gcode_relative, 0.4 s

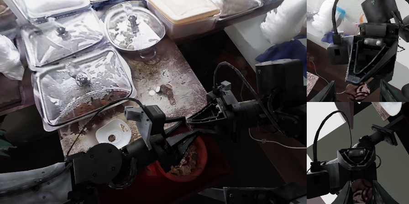R 171 -87 204, -12 97 -23, -45 -26 -85, 23. L 163 -70 207, 50 -86 -1, -75 -44 49, 48. Camera 56 -2 566, 42 1 -91, 2 -100 -1

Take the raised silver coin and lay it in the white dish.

T1 G91 G1 X0.0 Y0.0 Z0.0 A0.0 B0.0 C0.0 S19.1
T2 G91 G1 X-1.0 Y0.0 Z-0.3 A0.5 B0.4 C0.0 S33.6
